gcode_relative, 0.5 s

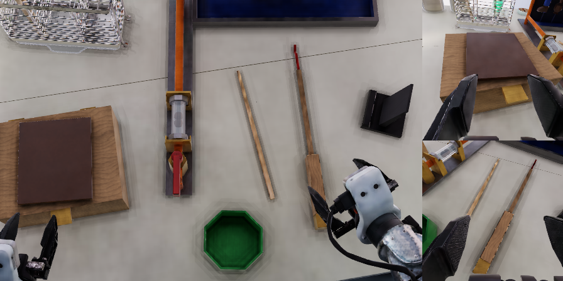R 258 -207 111, 82 29 -49, 37 -93 7, 76. L 262 232 123, 93 -26 -26, -24 -96 11, 51. Camera 72 8 930, 32 -5 -95, -16 -99 0

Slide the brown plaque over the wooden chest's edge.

T1 G91 G1 X-6.8 Y60.9 Z11.7 A1.8 B1.6 C5.3 S69.7
T2 G91 G1 X48.6 Y27.2 Z1.5 A2.8 B6.1 C-2.6 S20.9
